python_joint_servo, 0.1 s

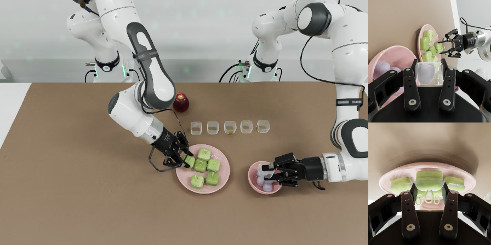R joints 31 25 -4 -111 78 147 71, 603 -17 51, 21 68 -70, -95 31 1, 45. L joints 12 43 -14 -81 -57 98 47, 687 233 114, -10 -92 -38, -31 -34 89, 44. Camera 1042 -65 880, -59 3 -81, 3 100 2
right.servo_j([0.538, 0.443, -0.078, -1.933, 1.369, 2.564, 1.242])
right.gripper.move(0.045)
left.servo_j([0.205, 0.744, -0.252, -1.413, -0.996, 1.712, 0.822])
left.gripper.move(0.044)

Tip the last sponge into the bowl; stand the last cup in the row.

right.servo_j([0.530, 0.461, -0.071, -1.921, 1.399, 2.568, 1.205])
right.gripper.move(0.020)
left.servo_j([0.248, 0.743, -0.303, -1.416, -0.955, 1.725, 1.411])
left.gripper.move(0.020)
